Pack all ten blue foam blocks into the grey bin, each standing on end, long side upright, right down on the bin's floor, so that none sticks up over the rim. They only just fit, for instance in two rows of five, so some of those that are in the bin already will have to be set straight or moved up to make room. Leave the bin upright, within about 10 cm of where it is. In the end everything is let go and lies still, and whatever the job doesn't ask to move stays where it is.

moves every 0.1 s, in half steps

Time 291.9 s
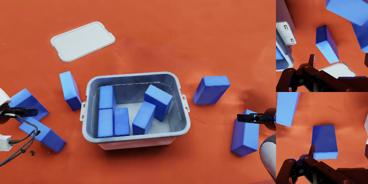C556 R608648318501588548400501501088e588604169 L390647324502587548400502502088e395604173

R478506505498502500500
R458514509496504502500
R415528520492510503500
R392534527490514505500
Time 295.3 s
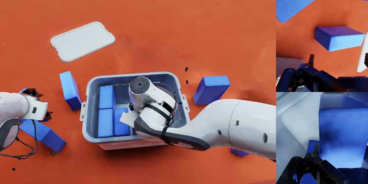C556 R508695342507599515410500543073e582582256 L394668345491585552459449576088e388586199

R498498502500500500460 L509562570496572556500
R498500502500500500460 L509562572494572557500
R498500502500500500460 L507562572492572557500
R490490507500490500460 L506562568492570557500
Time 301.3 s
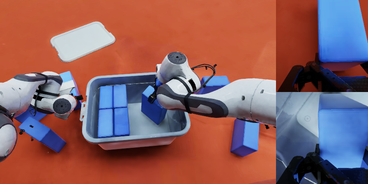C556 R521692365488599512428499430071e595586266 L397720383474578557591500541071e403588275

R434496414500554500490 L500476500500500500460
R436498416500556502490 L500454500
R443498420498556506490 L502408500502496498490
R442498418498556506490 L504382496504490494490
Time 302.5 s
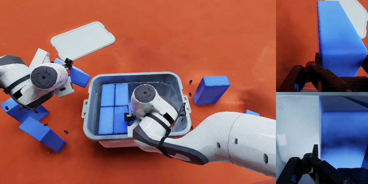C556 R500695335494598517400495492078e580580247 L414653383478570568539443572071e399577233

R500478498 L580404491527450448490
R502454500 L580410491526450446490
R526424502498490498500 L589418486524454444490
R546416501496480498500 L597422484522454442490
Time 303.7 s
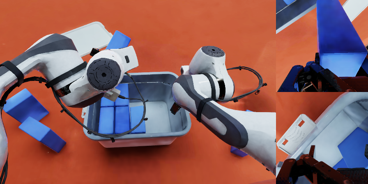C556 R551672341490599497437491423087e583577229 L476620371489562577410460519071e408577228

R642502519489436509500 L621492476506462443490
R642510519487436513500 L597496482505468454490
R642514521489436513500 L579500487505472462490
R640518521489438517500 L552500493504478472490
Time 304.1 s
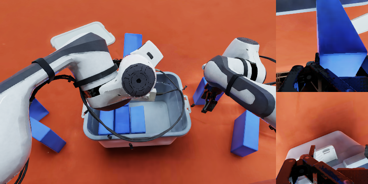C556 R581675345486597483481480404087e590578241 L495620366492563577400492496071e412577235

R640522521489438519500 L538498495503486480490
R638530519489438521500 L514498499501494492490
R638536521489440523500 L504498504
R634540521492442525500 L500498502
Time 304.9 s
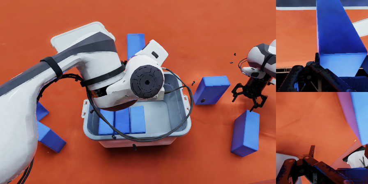C556 R638693352476586455568482429087e616596276 L498620366493563577400498492071e413578237

R632540521492448535500
R612530521494456530500
R598522520498466526500
R573510515501472522500e627654506
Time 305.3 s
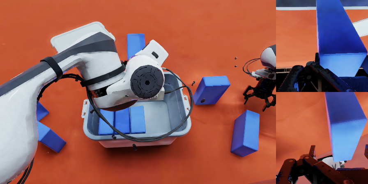C556 R656699354474580446585493448087e636615284 L498620366493563577400498492071e413578237

R567506514501476518500e593662516
R561504508501490514500e563624512
R546498499503500508500e536578506
R520494499
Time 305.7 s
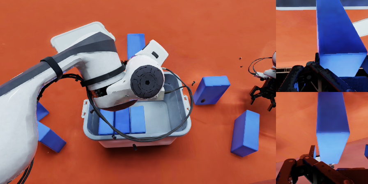C556 R666701355471578444590502456087e648636286 L498620366493563577400498492071e413578237

R488492507
R490494507
R504502498
R506502496
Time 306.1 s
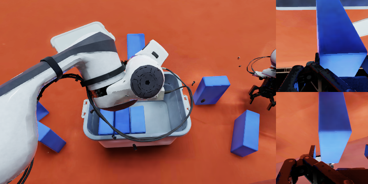C556 R665700355473578444590501457087e648635286 L498620366493563577400498492071e413578237

R498498502
R494498502
hold
R504500498
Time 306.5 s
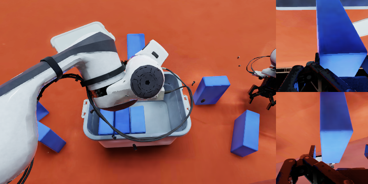C556 R664700356473578444590501457087e648635286 L498620366493563577400498492071e413578237

hold
hold
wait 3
L502504496492500499490
L501508492482500499490
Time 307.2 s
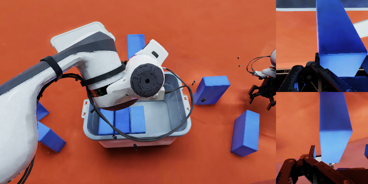C556 R664700356473578443591500458087e648635286 L498621366493566575400498492071e414578238

L505518482464502500490
L506524476452502501490
L509536487452502499490
L507538508460502499490
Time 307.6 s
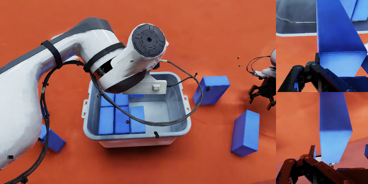C556 R664700356473578444591500458087e648635286 L499627363493585552400496493071e415579246

L505538522474502498490
L503526522484502499490
L503508510
hold
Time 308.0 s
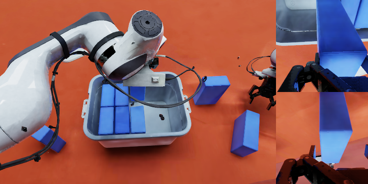C556 R664700356473578444591500458087e648635286 L499632367493590543400495494071e417581255

L502498496
hold
hold
hold
hold
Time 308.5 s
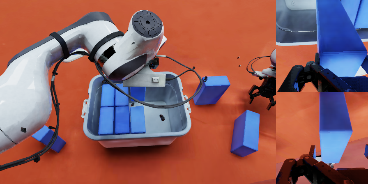C556 R664700356473578444591500458087e648635286 L500632366494590543400495495071e417581254

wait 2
R496520494 L500524500
R493540490 L502546500502500500490
R491558485 L504578500
R493558484 L504586500
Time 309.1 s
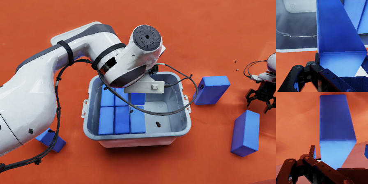C556 R663707354473578443591500458087e651636283 L500640366494590543400495495071e417581254

R493550486e530526476 L500602500502498504490
R491546489e529530478 L500610502
R491542489 L502618500
R493536488 L500616500502500502490
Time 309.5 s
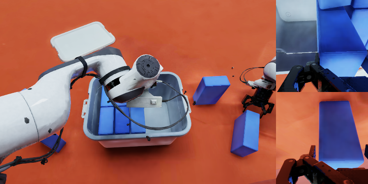C556 R662718351473578443591501458087e656641279 L499666365491590543400493494071e418582259

R496516494500498500460 L496614500
R498506498500500500460 L500612500500500502490
R500500500500500500460e508520495 L500594502
R500500500500500500460e510524495 L498576502
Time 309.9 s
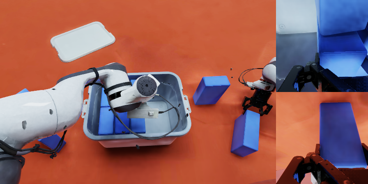C556 R662719351474578443591500459071e657642279 L499688365490590543400492494071e420585266

R498502498500500500460 L500548500
R498500500500502500460 L500534500
R498476500500500500460 L500516502502500500514
R498454500 L502506502502500500508
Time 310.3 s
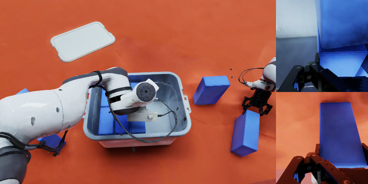C556 R662719351474578443591500458071e657643278 L498694365490590544400492494071e421587268

R500406498e496478496 L502506500500500500508
R500378498e490468501 L502504500
R492364499504500500490 L502482500
R480364501508500499490 L504462500
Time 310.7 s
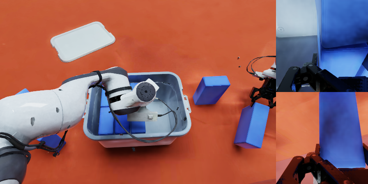C556 R660694352474579445591501459071e655634277 L499692365491589544400492494079e420586266

R454368501514498501490 L484436493498496500500
R442374500520498503490 L465432484496492498500
R430384501526498500490 L422442469494482494510
R426388503530496500490 L391456459491476491510
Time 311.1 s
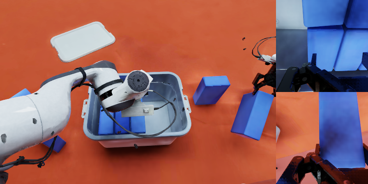C556 R649671353474586456592508461071e655623271 L491679363489590541401494487081e417582257

R416392506532496498490 L372470450491474491507
R412394506532496498490 L375472454491474491500
R410398506534494498490 L377484452491472493500
R408400506536494498490 L375488454491472491500
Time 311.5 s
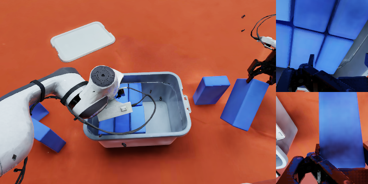C556 R628646356477595479594516469071e654613260 L461673352487594533407500464088e409577234

R404406506538496495490 L373492452491472493500
R400408505538496495490 L371496452491472493500
R398412507540494495490 L375500454494472494500
R396414511540494493490 L373506456493472492500
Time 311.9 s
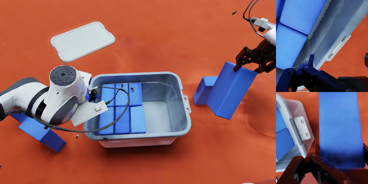C556 R605629359480598503596521479071e652607253 L433672343486596525417503444088e404578218

R393424511542494491490e484470469 L373512454494472494500
R389428511542494491490e480468471 L373514456492472495500
R386436510543494489490 L375518456494470496500
R384442510543494489490 L373522458494470496500
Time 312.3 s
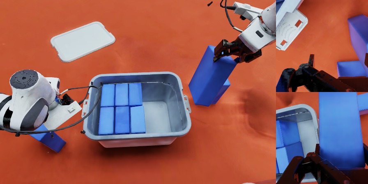C556 R579616362485594530598519490071e647600249 L406675334486597517432503427088e403581208

R377456512543494489490 L375526458494472496500
R373466512543496489490 L375526458494472496500
R371480513543496489490 L389522463494476498500
R372488510543496489490 L404518468496480500500
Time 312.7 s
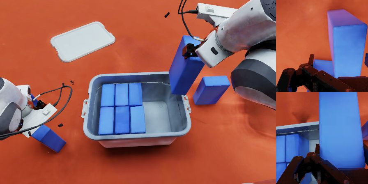C556 R554613364490585552599513499071e642596250 L384679327486598512446502416088e404582204

R375502512541496489490 L436512478496486500500
R377508512540498491490 L455508485498490502500
R394512511534498492490 L482506495
R412508510530498494490 L492504499
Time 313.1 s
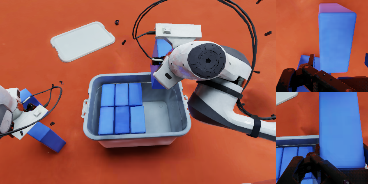C556 R528619366494570571600504504071e629588251 L374681323485598509453501412088e406582204

R442498508522498497490
R458492505516498499490
R482484501510500501490
R492478501506500502490
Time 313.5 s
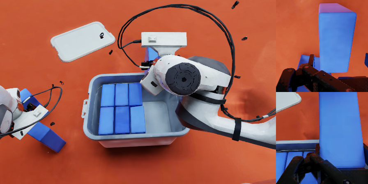C556 R519622367496564577600502504071e621585251 L374681323485598509453501412088e406582204

R500478498
R498478498
R498478496
R498478496
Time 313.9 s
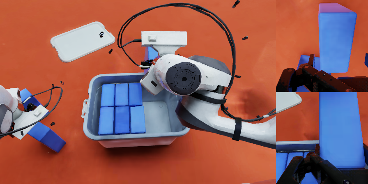C556 R519621367495563577600502505071e622585251 L374681323485598509453501412088e406582204

R500484498
R502494500
R500496500
hold
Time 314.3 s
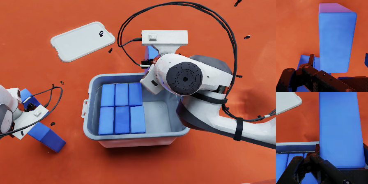C556 R519620367495563578600502505071e622585251 L374681324484598509453501412088e406582205

hold
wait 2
R500496498490500499490 L496522500
R502490496480500497490 L494542500
R499494492466498496490 L492558503
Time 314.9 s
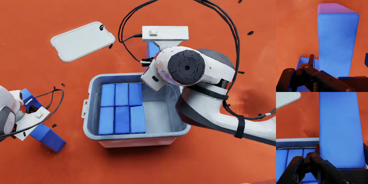C556 R520619367496568574600502505071e622585252 L374685323484598508453500412088e405581207

R497506492458498497490 L494556504
R495546492468498498490 L496546502
R494570496484498499490 L496542502
R496594496 L496522500500500500460
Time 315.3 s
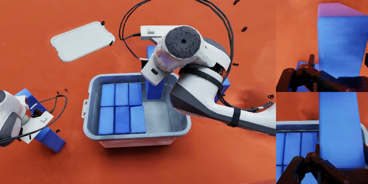C556 R520629364497582557600500505071e618585256 L373696324484598509453500412087e404579213

R498588502 L498508500500500500460
R500582504 L500498500500500500460
R500590502 L500498498500500500460
R498602502500500504490 L500500498500500498460
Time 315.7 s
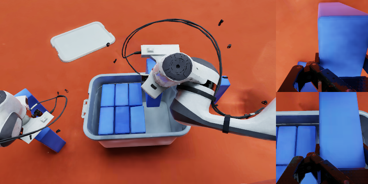C556 R520648364496582556600501506071e619586257 L373696324484598509453500412071e404579214

R494610502 L500500498500500498460
R492616503500500504490 L502478498500500500460
R492614505 L502456498
R492614505502500504490 L512408499498504500490
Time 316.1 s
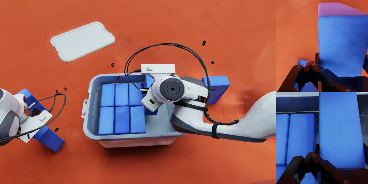C556 R520672364494583556600503505071e613585259 L373690324484598509453500412071e405580210

R492614505 L520382501496508500490
R490596505 L542366499494514502490
R490574507 L552370499494520504490
R493546509 L568380499492524503490
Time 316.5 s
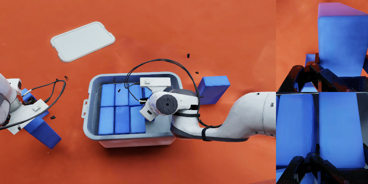C556 R518689364494582556600504506071e603584263 L380667324483598507444496417071e405584201

R499534508 L572382501490524503490
R498514506500500502514 L584390502490526503490
R498504504500500502508 L590394504490526505490
R500502502498500502508 L598404503492528503490
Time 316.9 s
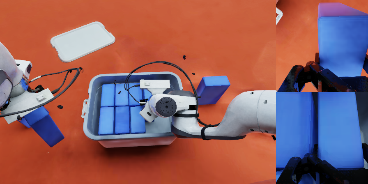C556 R518694364493582557600504506078e603586266 L399642324481598505428489432071e404584201

L603406505490528503490
R502478502e491490479 L611416509492528501490
R502454502e487480461 L615424510492528501490
R520422507498508502500 L623438512494526498490
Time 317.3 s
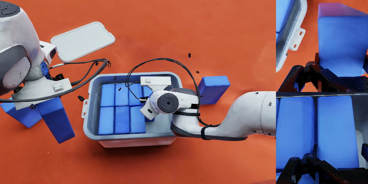C556 R518687365493582557600506505079e604584262 L423625325480598504415485449071e404581210

R537412508492514507500 L625444510494526498490
R580416523481528517509 L629454513498524496490
R608426533474540526509 L631464517498522496490
R629450540470546528506 L635478517500520494490
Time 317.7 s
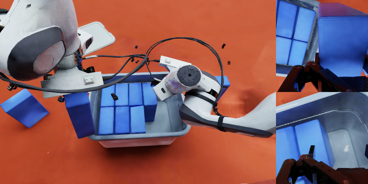C556 R536671371493588547596519479088e618586257 L450617327483598505407486466071e406578222

R625466538470548526500 L640486519502520494490
R621486538470552524500 L638496519504518494490
R625494542470554524500 L636502519504516494490
R629508544469554522500 L636510523506514494490
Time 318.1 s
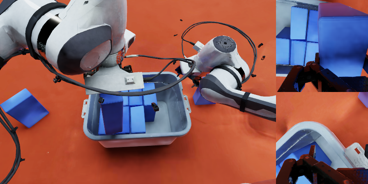C556 R564669379491595530575526439087e629591258 L479617330489599509403491478071e411578236

R629516544469552520500 L638512525508514493490
R625526544471552518500 L636516521508514493490
R623532542471554518500e503520538 L636516521506514494490
R621534542473552516500e501526546 L620514522506514494490
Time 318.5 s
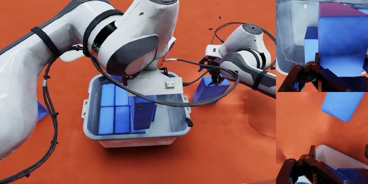C556 R592675388487598513540518410087e633596264 L507621334495599515401496489071e419581251

R619532542473550512500 L607512519506512496490
R599526538476544508500 L575504511504510498490
R584524534478536507500 L553500507502506498490
R558510524484526505500 L520496507
